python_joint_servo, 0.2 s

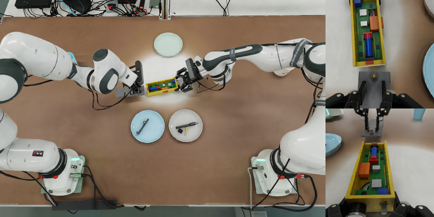R joints -21 68 57 -116 25 166 -116, 451 -43 20, -17 83 -53, 98 21 1, 71. L joints -3 20 -37 -141 -12 170 59, 399 161 73, 3 -33 -94, -99 -11 1, 31. Camera -91 17 1055, 35 1 -94, 0 -100 -1
right.servo_j([-0.364, 1.189, 0.996, -2.020, 0.433, 2.904, -2.018])
right.gripper.move(0.071)
left.servo_j([-0.057, 0.355, -0.639, -2.456, -0.218, 2.962, 1.034])
left.gripper.move(0.031)

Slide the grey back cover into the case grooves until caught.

right.servo_j([-0.363, 1.206, 0.982, -2.006, 0.431, 2.906, -2.024])
right.gripper.move(0.030)
left.servo_j([-0.089, 0.404, -0.610, -2.415, -0.203, 2.974, 1.016])
left.gripper.move(0.000)
